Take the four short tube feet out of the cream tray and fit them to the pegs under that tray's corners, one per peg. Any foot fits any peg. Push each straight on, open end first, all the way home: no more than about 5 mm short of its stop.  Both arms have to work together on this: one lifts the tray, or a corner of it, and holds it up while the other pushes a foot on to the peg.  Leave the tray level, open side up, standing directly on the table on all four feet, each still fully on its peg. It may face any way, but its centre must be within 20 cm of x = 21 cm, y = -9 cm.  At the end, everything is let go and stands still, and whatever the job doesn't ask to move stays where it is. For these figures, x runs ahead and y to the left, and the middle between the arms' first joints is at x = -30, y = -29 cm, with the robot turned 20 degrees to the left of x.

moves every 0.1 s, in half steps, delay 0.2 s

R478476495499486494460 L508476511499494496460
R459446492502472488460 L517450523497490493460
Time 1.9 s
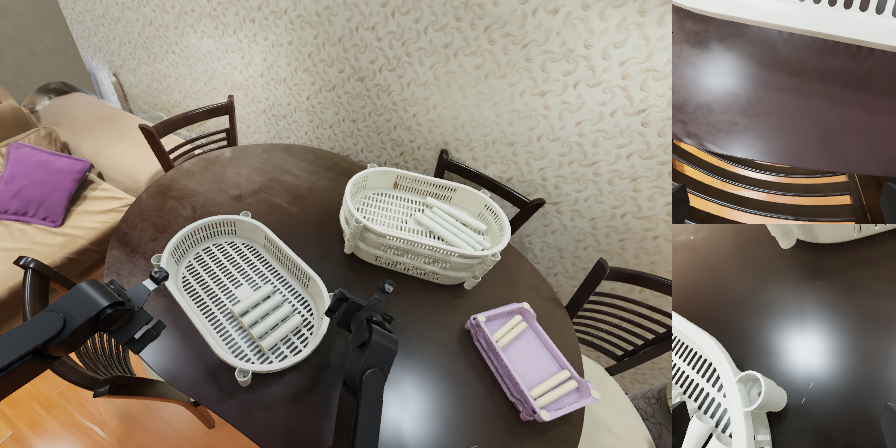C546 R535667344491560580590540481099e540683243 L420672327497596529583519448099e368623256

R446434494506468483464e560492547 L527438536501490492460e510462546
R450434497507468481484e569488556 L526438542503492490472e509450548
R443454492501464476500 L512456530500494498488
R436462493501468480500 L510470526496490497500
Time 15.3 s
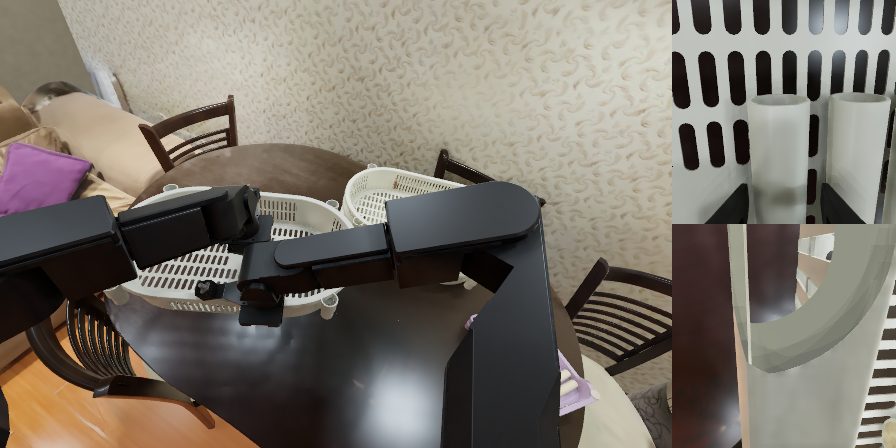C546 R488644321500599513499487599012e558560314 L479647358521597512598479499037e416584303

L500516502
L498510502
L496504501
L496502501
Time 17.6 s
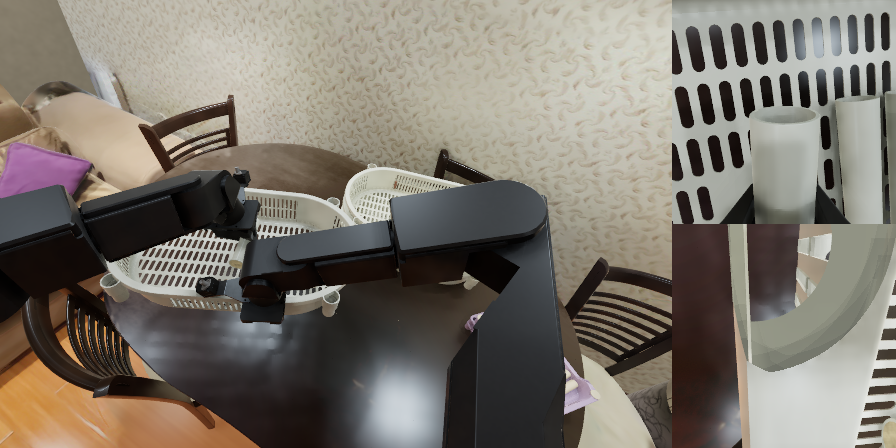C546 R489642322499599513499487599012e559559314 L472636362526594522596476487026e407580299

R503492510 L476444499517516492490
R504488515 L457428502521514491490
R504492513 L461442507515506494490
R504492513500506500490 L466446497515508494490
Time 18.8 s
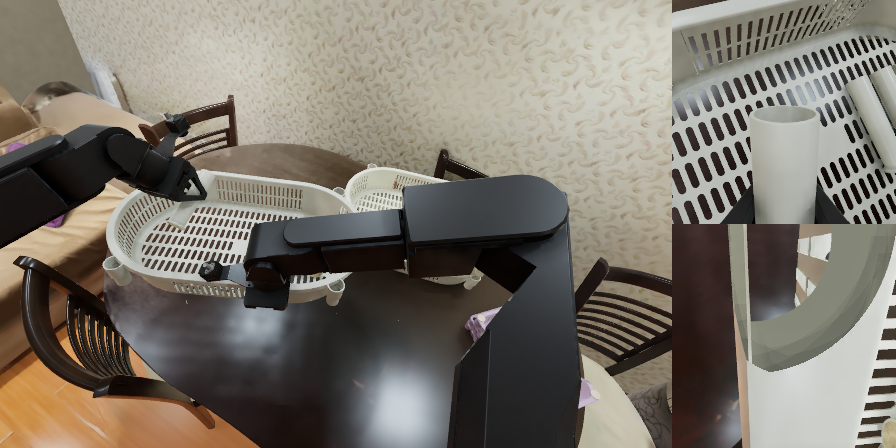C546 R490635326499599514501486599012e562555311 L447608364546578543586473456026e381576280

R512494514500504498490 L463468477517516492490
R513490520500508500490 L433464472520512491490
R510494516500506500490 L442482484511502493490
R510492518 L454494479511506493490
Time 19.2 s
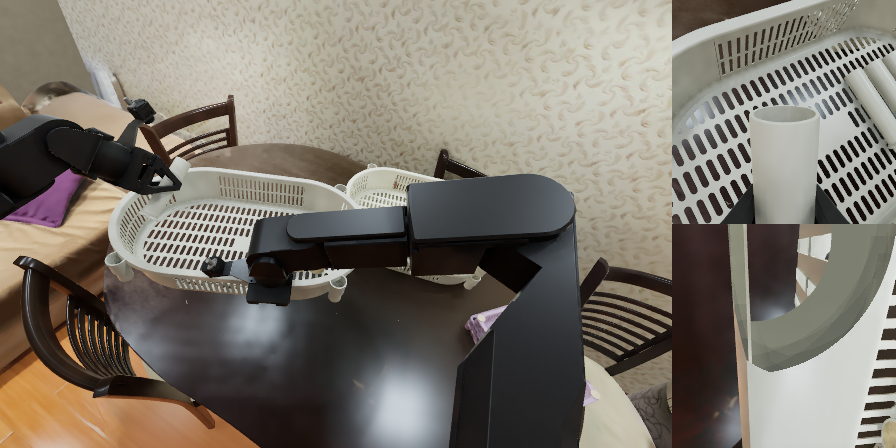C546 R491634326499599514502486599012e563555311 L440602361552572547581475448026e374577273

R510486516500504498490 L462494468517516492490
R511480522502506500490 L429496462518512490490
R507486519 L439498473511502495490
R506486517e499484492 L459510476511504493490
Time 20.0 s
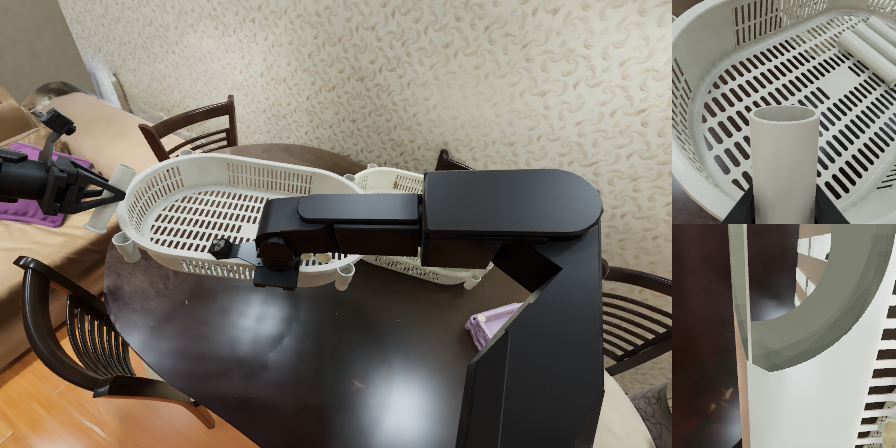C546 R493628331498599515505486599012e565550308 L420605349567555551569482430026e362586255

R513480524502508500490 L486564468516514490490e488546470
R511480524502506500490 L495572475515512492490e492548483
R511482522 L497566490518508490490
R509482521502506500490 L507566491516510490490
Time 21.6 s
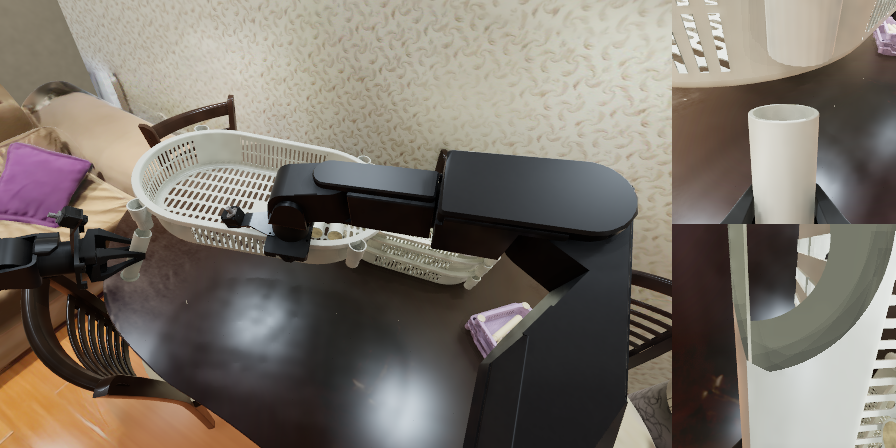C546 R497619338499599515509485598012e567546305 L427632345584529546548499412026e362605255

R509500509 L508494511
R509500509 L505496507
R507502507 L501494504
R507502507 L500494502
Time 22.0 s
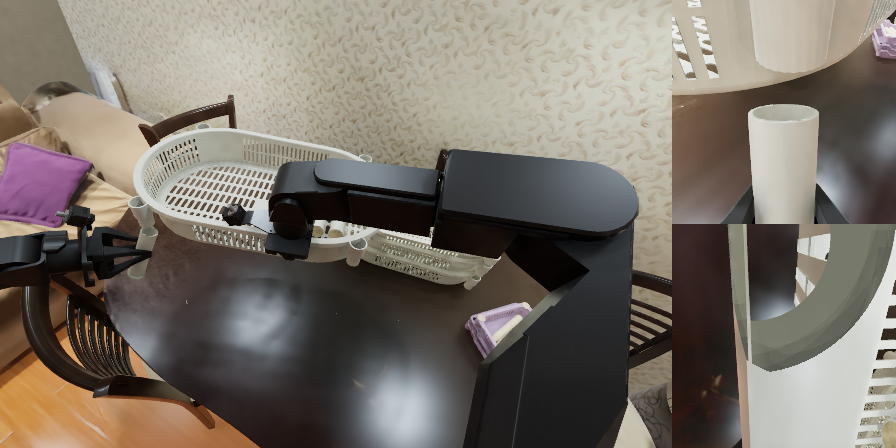C546 R497618338499599515509485598012e567546305 L430632346585527545547499412026e363606256

R507502507 L500494502
R507502507 L500494502
R505502505 L500494502
R504502503
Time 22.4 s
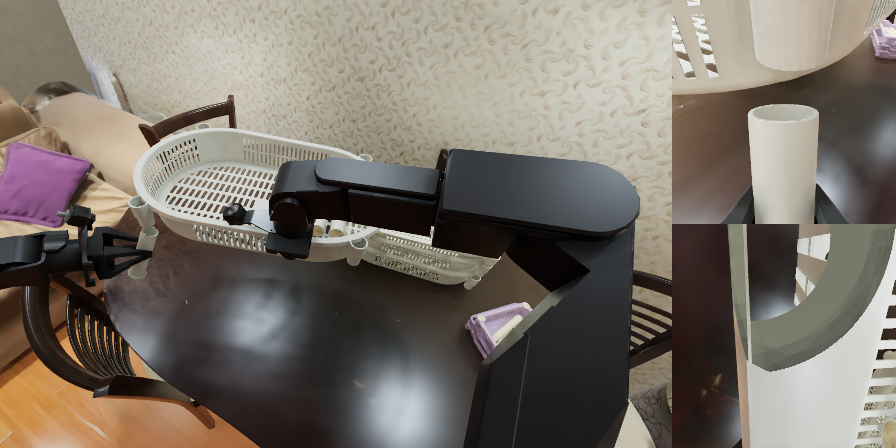C546 R497618339499599515510485598012e567546305 L430632346585527545547500412026e363606256

hold
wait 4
L500488500
L500476500502500502490
L502470500
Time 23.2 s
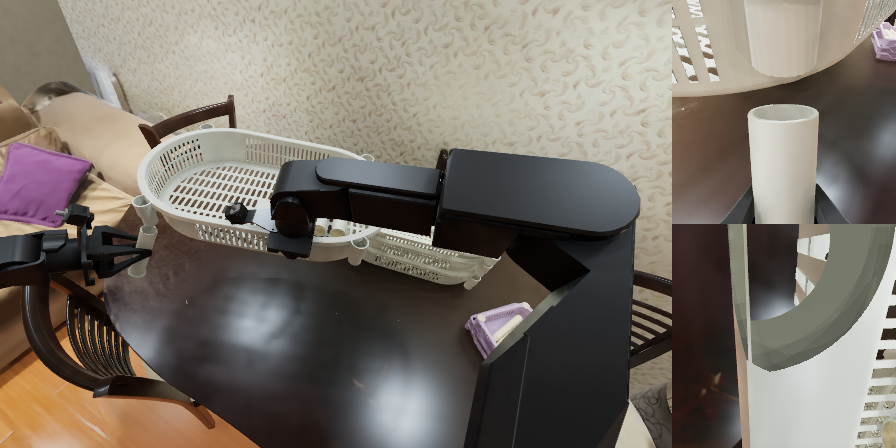C546 R498619339499599515510485598012e567546305 L430631346585527545547499412026e363606256

L504466501
L508464499
L508470497
L512476498
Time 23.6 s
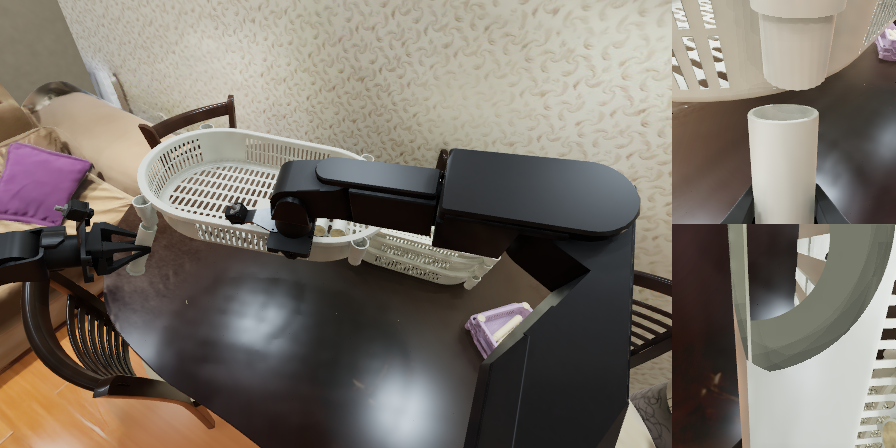C546 R498619339499599515510485598012e567546305 L429629347584528546548499412026e363605257

L516480500
L518480501
L522480499504504501490
L520482499507504497490
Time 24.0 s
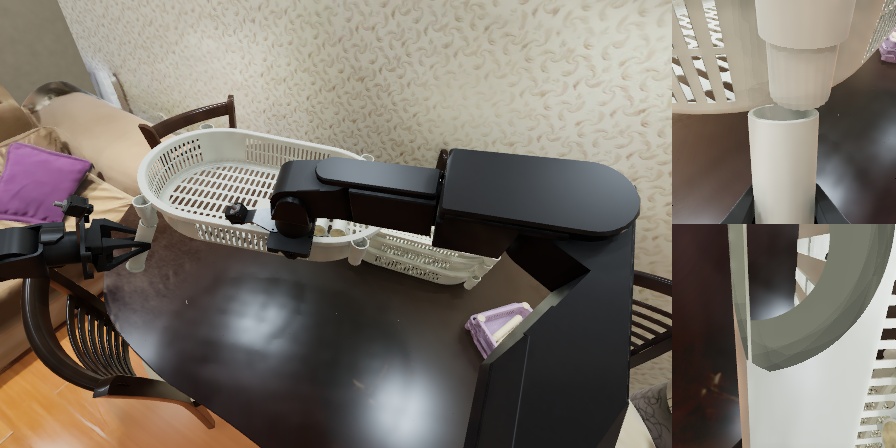C546 R498619339499599515510485598012e568546305 L430628348584528547549499413026e363605257

L517484496507506493490
L516486498510504485490
R500504498 L516488502513502480490
R498504498 L514502500511502479490
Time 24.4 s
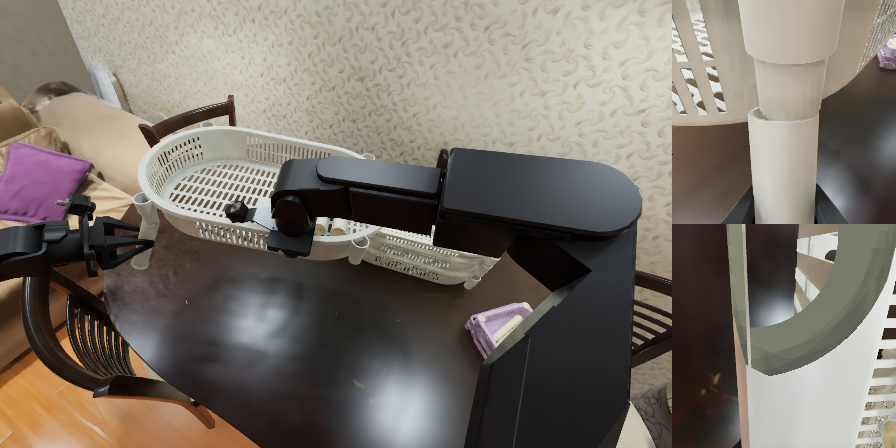C546 R498618339499599515511485598012e568545305 L432626349586523547548501412026e364605258

R498504498e494494497 L512502504511502477490
R498504498e496494497 L509496505512500475490
L509496505512500475490
R496496499 L506492503511500477490
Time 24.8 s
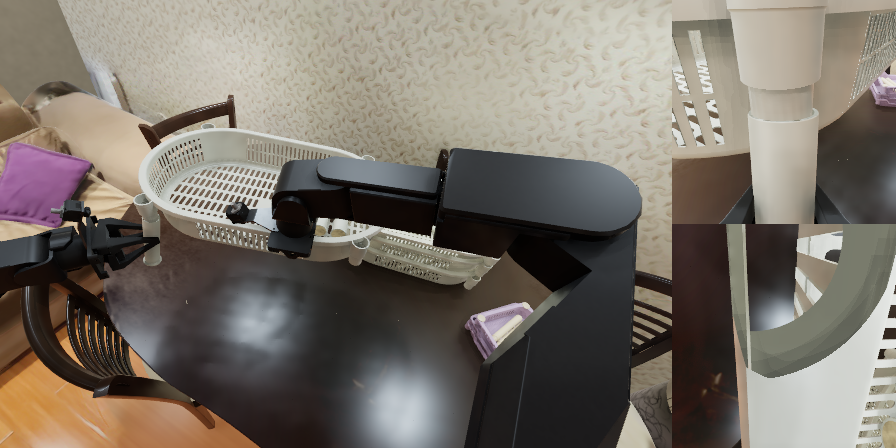C546 R498619339499599514511486598012e568545305 L435624349588501547547501412026e365612258

R496498499 L505490505511500477490
R500500500501500494490 L502488502508500489490
R502502498500500488490 L500488502
R498504500499500490490 L496486499
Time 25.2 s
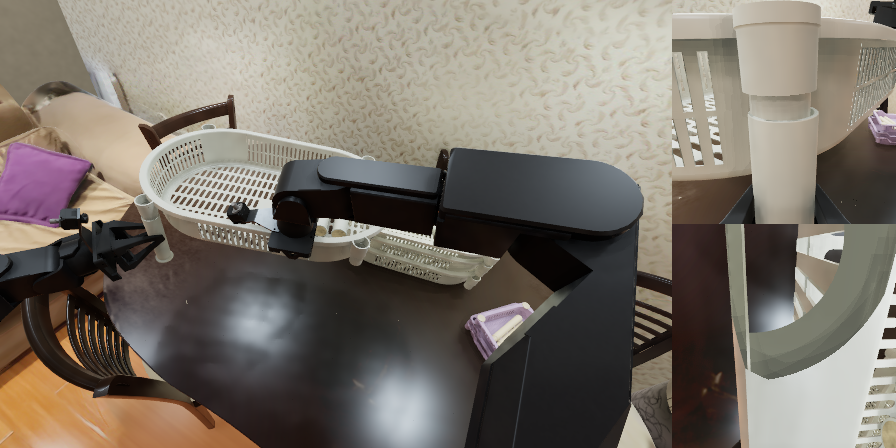C546 R499619339500599515511485598012e567545304 L436623350587486547547501412026e367616259

R500508500500500488490 L496482499
R502512500498500484490 L496480497
R500512500498500486490 L496478497
R498510500497498492490 L496476497502500500490
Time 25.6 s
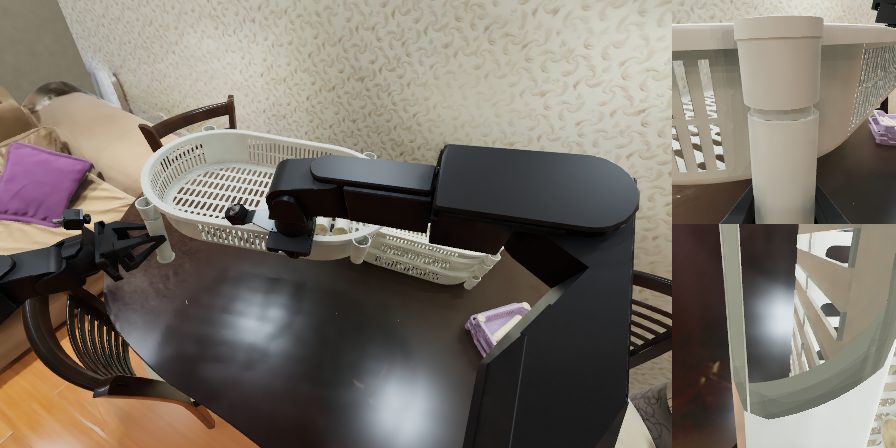C546 R499618339507599515510484598012e565544304 L436624350587487547547500412026e367617260

R502512498497498493490 L498474498
R502514498497500493490 L501472496
R503514496497500493490e482494499 L501472494
R503516496499498494490e484494500 L501472494
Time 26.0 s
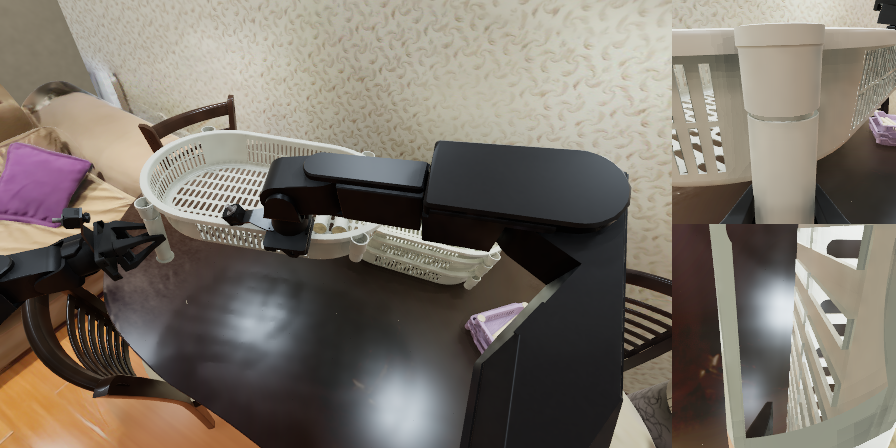C546 R499618340510598515510484598012e562543304 L436624351587487548548498412026e367617259

R504514499499498494490 L501470494
R503514496 L501470494
R503512496 L501468494
R503512496 L501470494506502501490
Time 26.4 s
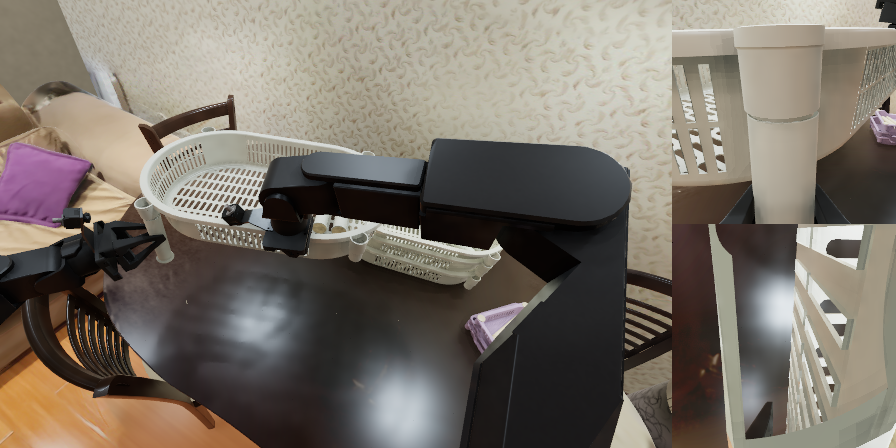C546 R499618340510598515510484598012e561542304 L436624351587488548548498412026e367617259

R507512497 L505470495506502499490
R507510497 L507474497505502497490
R508512497 L507478497
R508512497 L507480497
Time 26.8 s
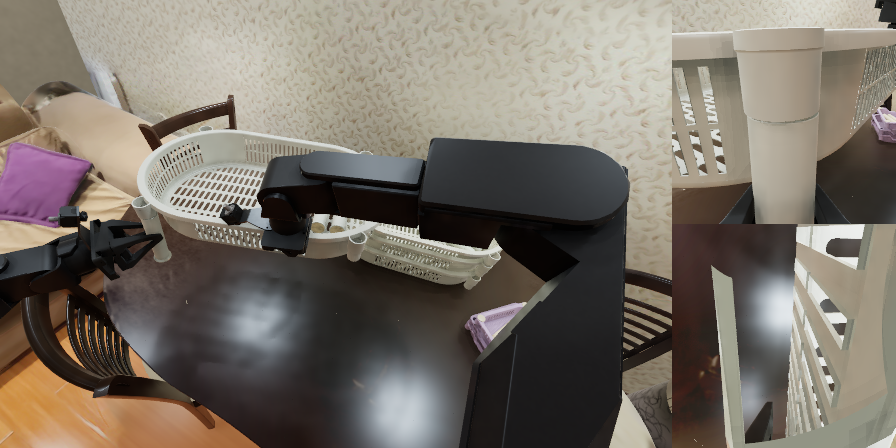C546 R498618340510598515510484598012e561542304 L435623350587488549549499413026e367616259

R508512497 L507482497
R507514495 L507484497
R509514495 L507488497
R509516495 L507490497
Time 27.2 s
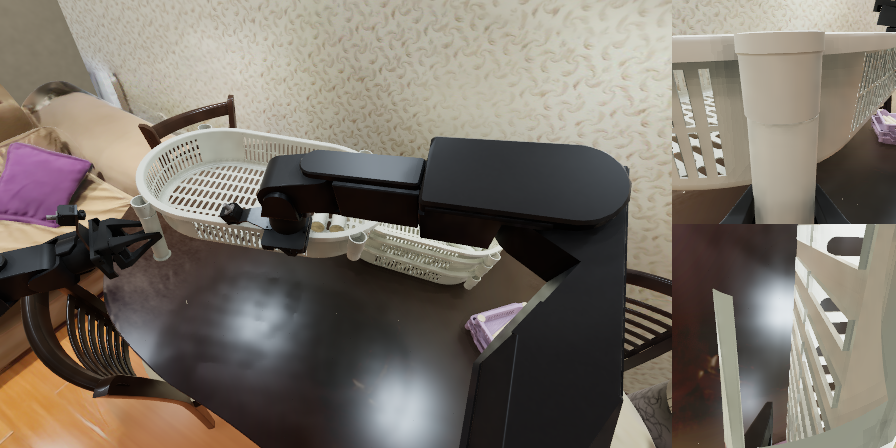C546 R498617340509598515509484598012e561542304 L435622350587488548549500413026e366615259

R509516495 L507490497
R509516495 L507492497
R507514495 L506494499
R509514495 L506496499
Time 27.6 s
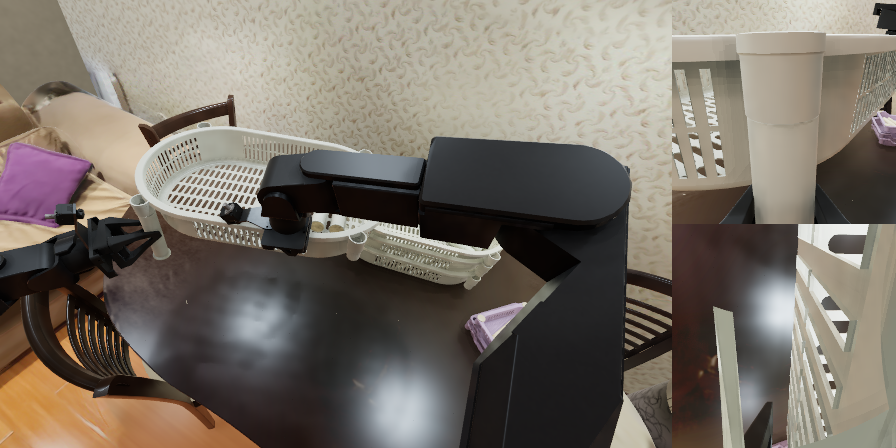C546 R498617340510598515509484598012e561542304 L435621350587488549549500413026e366615259

R507514495 L506496499
R507516495 L507498497
R507516495 L507500497
R507516495 L506500499
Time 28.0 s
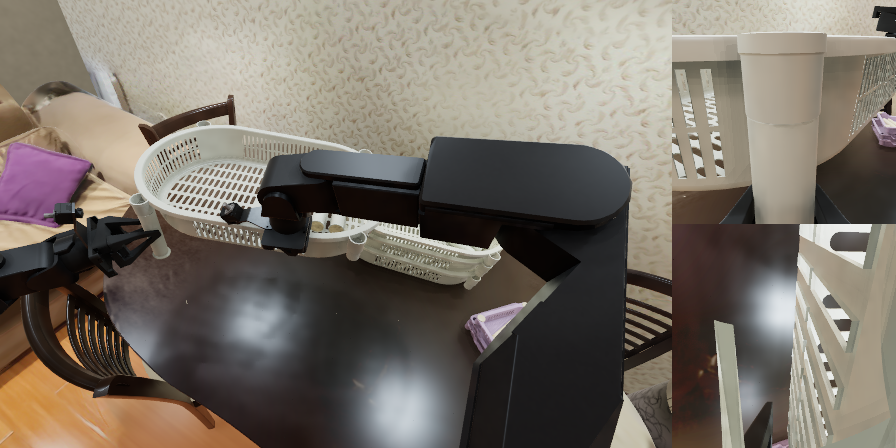C546 R498617340510598515509484598012e561542304 L435620350587487548549500413026e366615259

R507516495 L506502499
R507516495 L506502499
R507516495 L506504499
R507516495 L506504499
R507516495 L506504499
R505516495 L506506499
R505514495498500500490 L506508499
R503512496498500502490 L506510499500502500490
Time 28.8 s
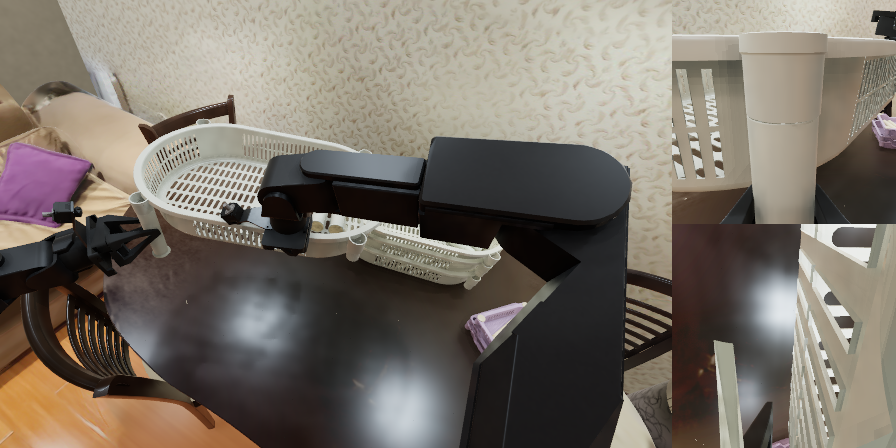C546 R498617340510598515510484598012e561542304 L435620350587487548549500413026e366615259

R503508496499500506490 L506512499500502500519
R503508494499500508490 L508516499498502500519
R505506495 L506522499498502502517
R503504494 L493540503493498505500
R501504494 L469538494491496505500
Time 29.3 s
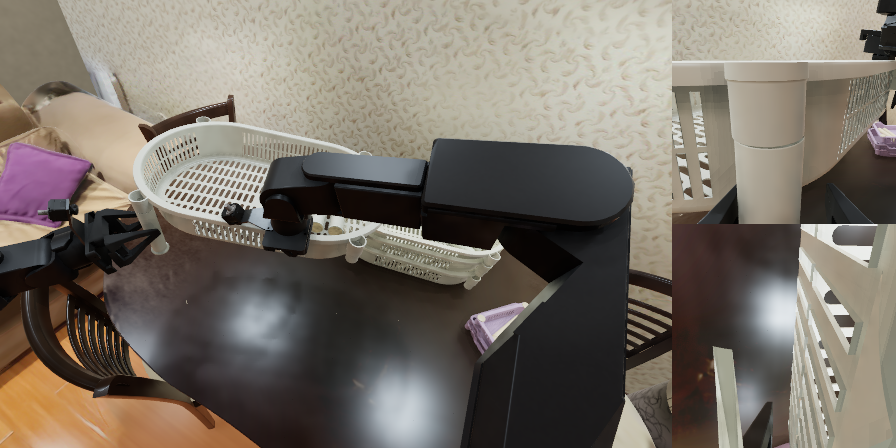C546 R499618340508598516510483598012e562542304 L436616349587483545547503412044e366615259

R501504496 L448536484491496505500
R499506494 L433520472480488509500
R501510494 L423508471469480518500
R501514490498500500490 L435498471466478525493
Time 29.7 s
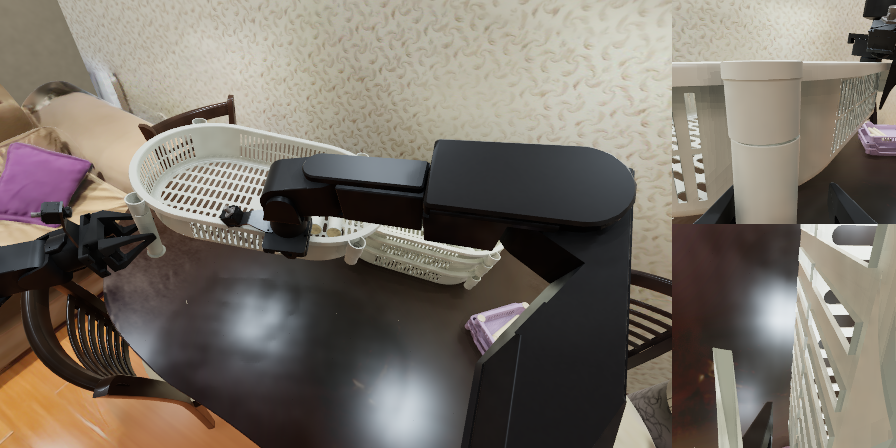C546 R498618339507599515509484598012e562542304 L434615346588483544545501410044e365613256

R488504488499496506490 L460514486458478528493
R483496490501496506490 L487534490454482528500
R481496491501496506490 L486530496454480526500
R479498489501496506490 L482526501454478526500
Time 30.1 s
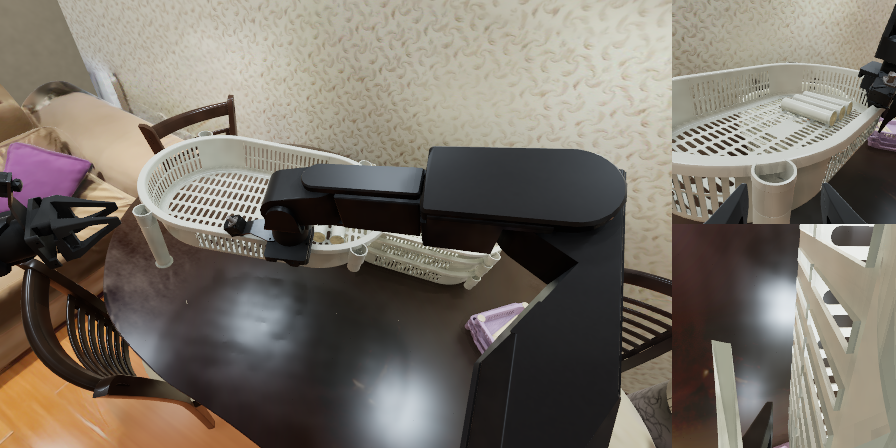C546 R500622337511599514509485599012e562543305 L429601340584503555554489417037e358600246

R478498487503494507490 L480528509456478526500
R476502482501492506490 L489534519456478524500
R478504481499494506490 L494538527456476522500
R477506481501494506490 L513548536455478520500
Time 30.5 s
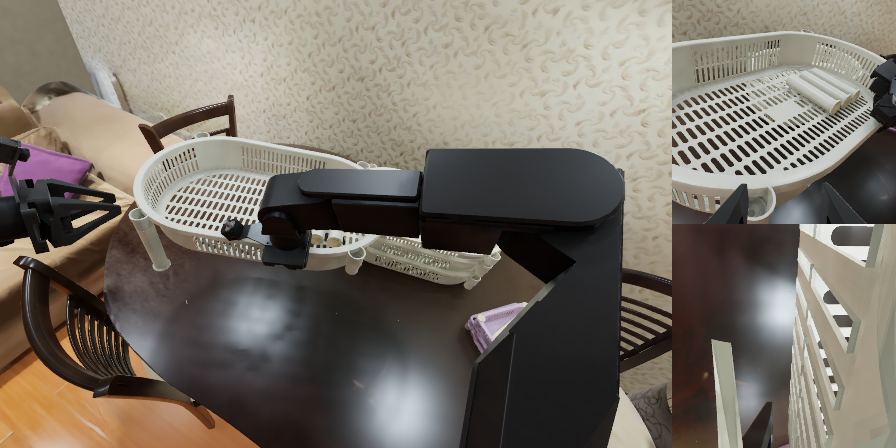C546 R499623335510598515508485599012e561543305 L431594339575528560566479427037e358593246

R475506478501494506490 L524556542455480520500
R475508476499494506490e499512508 L531572549457480518500
R473508476499492506490e499514510 L531580553459480516500
R473502480499492508490 L518584547464482515500
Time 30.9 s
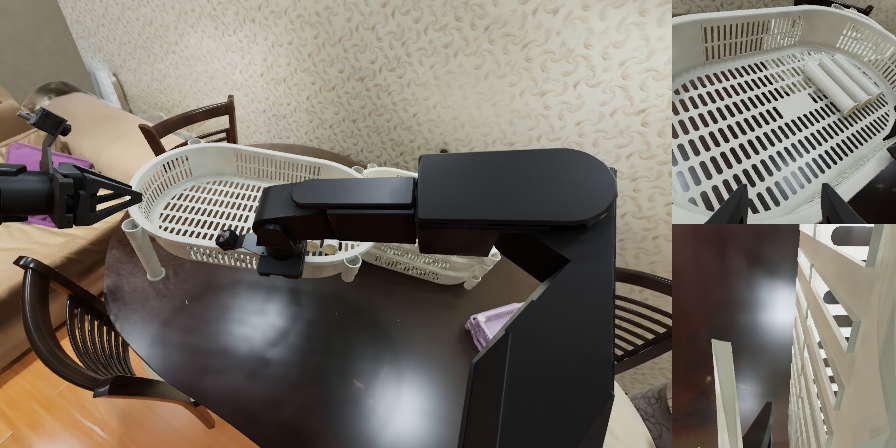C546 R497626332511598515506484599012e560544306 L440592344565547559575473440037e362587255

R472494482501494508490 L516586547466482513500
R470494484503494510490 L511590552464476515500
R470496482503492508490 L518594555464478515500
R471496480501492508490 L524592556464478515500e560506575
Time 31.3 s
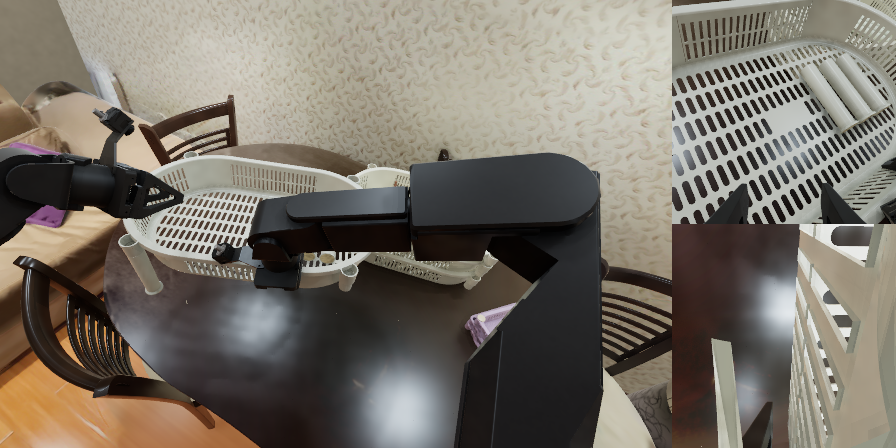C546 R496629330511598514505485599012e559546307 L451597348559559555579469447037e369584267

R470498482501492508490 L516592555459474516500e565506572
R472496486501494508490 L511586550464476515500
R474496484501496508490 L514582546463474517500
R472496484501494508490 L512582544459470518500
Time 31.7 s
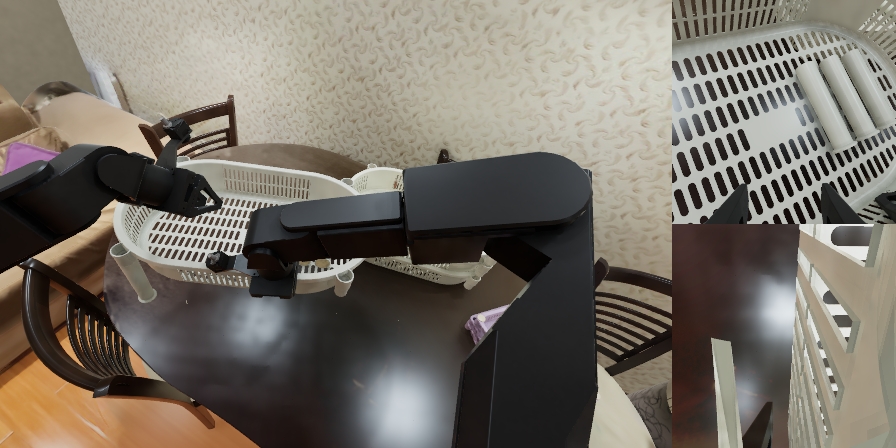C546 R495631327511598515502485599012e558546308 L466604352551573546585468458037e382581282

R474494486501494508490 L504574541466476515500
R474494486501494508490 L507572535464476515500
R476494486501494508490 L501574535457470518500
R475494488501494508490 L493566537469476516500
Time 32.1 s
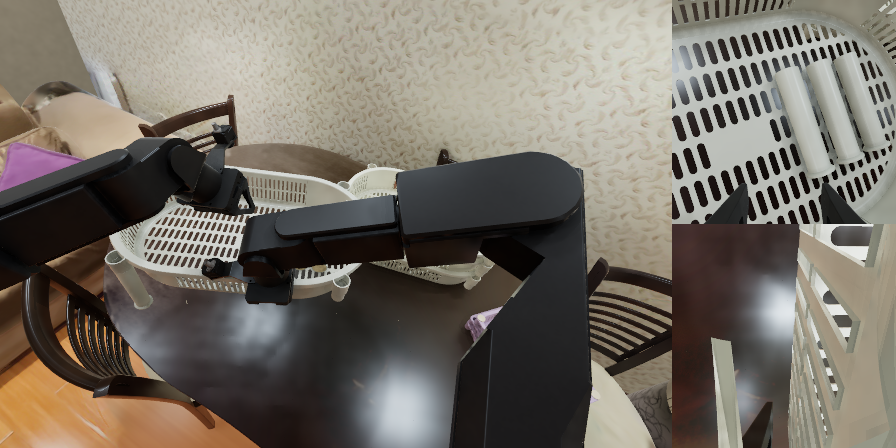C546 R493632325510598515501485599012e557547308 L475608354543582538589468468037e394577291

R475494488501496508490 L498562530472478514500
R475494490501496508490 L482566530466470515500
R477492489501494508490e503508505 L487562535467470516500
R477492491501494508490e503510505 L492562525472478514500
